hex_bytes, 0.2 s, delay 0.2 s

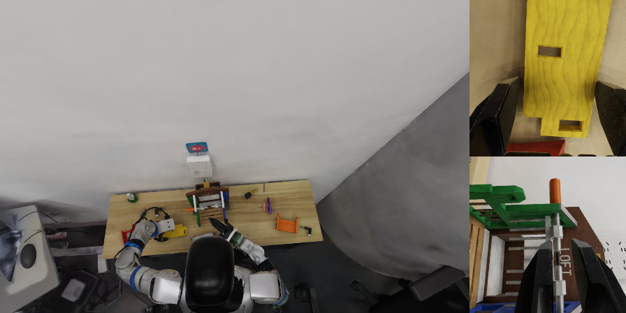R -74 1025 203, -81 -1 59, 1 -100 0, 13. L -291 1191 176, 25 97 6, 24 0 -97, 54. Camera 1205, 2 90 43, 100 -2 0

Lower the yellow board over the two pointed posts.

800800800800800800CAD8C583F6867D6869931D61
